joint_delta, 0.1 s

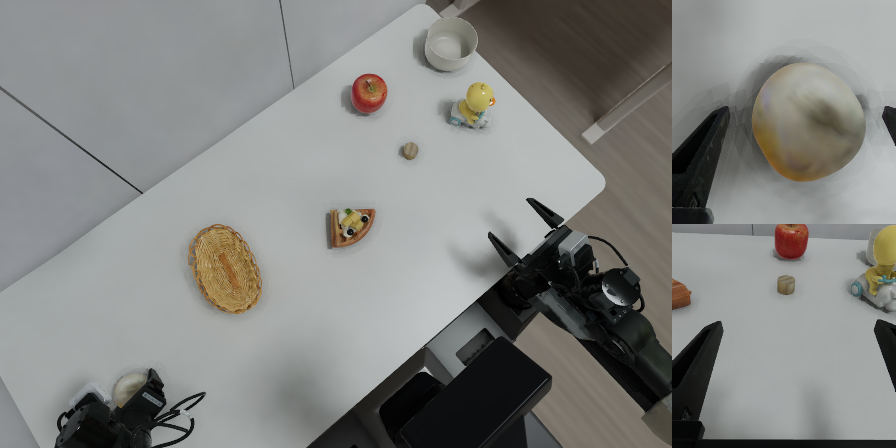R joints 0 1 -2 1 0 -2, 126 -338 116, 100 -1 -4, -1 -100 4, 92. L joints 9 93 -39 -1 0 0, 329 384 27, 57 8 -82, 14 -99 0, 92. Camera 173 33 839, 20 -16 -97, -63 -77 0

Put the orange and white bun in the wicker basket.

L500511517474501499460
